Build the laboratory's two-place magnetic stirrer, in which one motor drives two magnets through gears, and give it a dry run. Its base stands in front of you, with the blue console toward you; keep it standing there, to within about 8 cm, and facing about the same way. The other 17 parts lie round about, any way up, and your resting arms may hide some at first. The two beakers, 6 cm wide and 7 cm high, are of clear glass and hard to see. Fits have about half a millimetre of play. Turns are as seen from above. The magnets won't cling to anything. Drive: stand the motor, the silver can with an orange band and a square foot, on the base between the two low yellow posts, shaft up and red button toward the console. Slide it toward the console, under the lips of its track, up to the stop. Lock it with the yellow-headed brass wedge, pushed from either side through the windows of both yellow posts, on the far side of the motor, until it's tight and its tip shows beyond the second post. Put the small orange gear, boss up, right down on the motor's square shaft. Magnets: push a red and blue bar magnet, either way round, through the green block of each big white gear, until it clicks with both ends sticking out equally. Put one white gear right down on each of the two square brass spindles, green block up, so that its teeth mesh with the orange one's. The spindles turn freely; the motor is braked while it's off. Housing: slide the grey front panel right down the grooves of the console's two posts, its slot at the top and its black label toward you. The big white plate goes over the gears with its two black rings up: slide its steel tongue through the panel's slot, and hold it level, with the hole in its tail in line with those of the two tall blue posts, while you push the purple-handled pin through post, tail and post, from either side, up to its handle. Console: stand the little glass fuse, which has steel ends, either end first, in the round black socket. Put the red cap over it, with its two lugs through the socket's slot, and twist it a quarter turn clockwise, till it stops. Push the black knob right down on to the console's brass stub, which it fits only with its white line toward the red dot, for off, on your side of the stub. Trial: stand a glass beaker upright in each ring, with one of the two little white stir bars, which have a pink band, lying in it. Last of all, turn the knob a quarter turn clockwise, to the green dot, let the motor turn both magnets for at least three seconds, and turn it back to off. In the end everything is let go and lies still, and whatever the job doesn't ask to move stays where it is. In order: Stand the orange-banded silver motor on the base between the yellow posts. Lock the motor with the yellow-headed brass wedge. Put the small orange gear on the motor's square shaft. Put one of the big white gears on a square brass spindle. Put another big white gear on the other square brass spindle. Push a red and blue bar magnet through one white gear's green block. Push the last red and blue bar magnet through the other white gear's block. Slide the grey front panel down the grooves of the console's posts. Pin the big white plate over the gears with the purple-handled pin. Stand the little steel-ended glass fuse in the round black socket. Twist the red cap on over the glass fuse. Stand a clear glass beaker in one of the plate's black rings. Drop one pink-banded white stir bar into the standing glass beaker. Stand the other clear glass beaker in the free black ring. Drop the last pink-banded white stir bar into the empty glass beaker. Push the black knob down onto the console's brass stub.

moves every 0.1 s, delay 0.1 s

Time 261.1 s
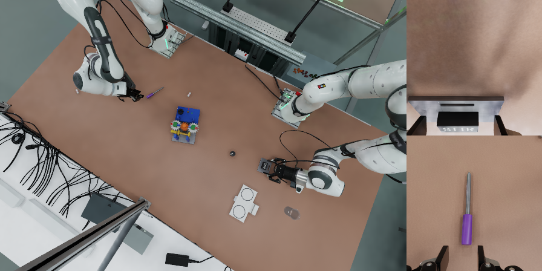C579 R402725363536589528561500421036e399587435 L597740249434570527462500408075e653590288

L501497502
L501497502
L501497502
L501497502
L501498502
L501498503
L501498503
L501499503
L501499502
hold
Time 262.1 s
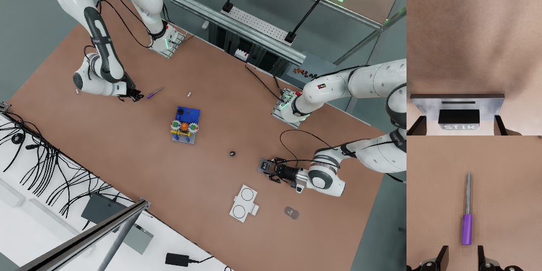C579 R402725363536589528561500421036e399587435 L597739249434570527462500408075e652590289

hold
hold
L500501500501500500460
L500501500501500500460
L500501500501500499460
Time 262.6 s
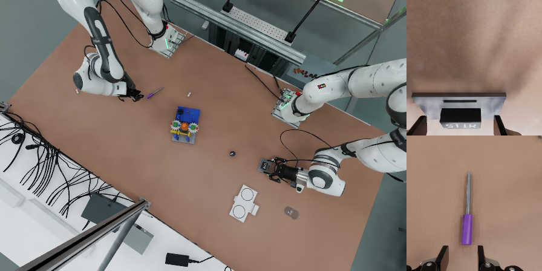C579 R402725363536589528561500421036e399587435 L597739250434570527461500408067e652589289

L501501499500500499460
L501501499500500499460
L501501499500500499460
L501501500500500499460
hold
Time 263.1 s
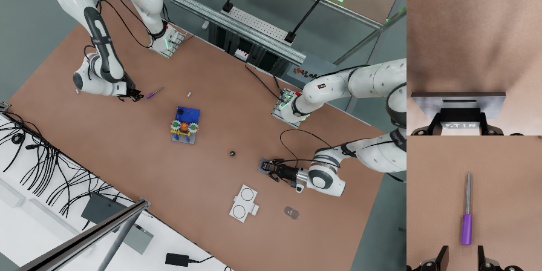C579 R402725363536589528561500421036e399587435 L597739250434570527461500408044e652589289

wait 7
L501489500
L500477500
L495461495499502498490
L489448492498504498490
L474440481494508494490
L461437472490511491490
